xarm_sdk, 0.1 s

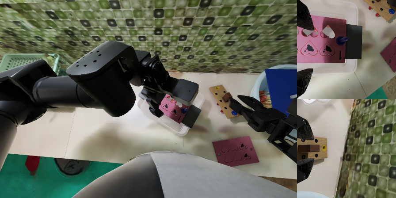R 297 -302 105, 74 19 -65, 26 -97 1, 36. L 241 -2 147, -19 -36 -92, -87 49 -1, 75. Camera 144 44 607, 26 8 -96, 6 -100 -6
right.set_servo_cartesian([296.6, -302.3, 105.0, 179.3, -49.5, 15.5])
right.set_gripper_position(331)
left.set_servo_cartesian([240.7, -2.3, 147.1, -179.4, -23.8, -119.7])
left.set_gripper_position(692)

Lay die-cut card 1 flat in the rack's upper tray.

right.set_servo_cartesian([296.3, -302.3, 104.9, 179.2, -49.4, 15.5])
right.set_gripper_position(330)
left.set_servo_cartesian([241.0, -3.5, 141.3, -179.8, -22.3, -120.0])
left.set_gripper_position(700)
